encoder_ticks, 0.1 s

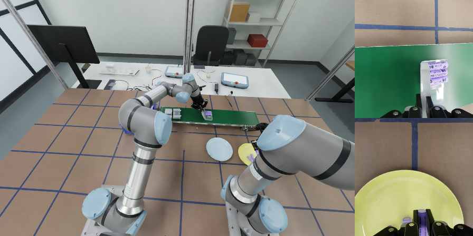R joints 54 -86 133 -139 -88 -37, 411 -496 57, 3 0 -100, 3 -100 0, 13. L joints -110 -135 -63 -63 66 -21, 678 -130 134, -1 -42 -91, -2 -91 42, 9. Camera -115 29 936, 66 3 -75, 6 -100 2
2665,1067,3556,470,1042,1623,13,798,517,1327,1335,2800,1812,9

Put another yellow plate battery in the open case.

2684,1083,3530,482,1052,1700,0,798,517,1327,1335,2800,1812,0
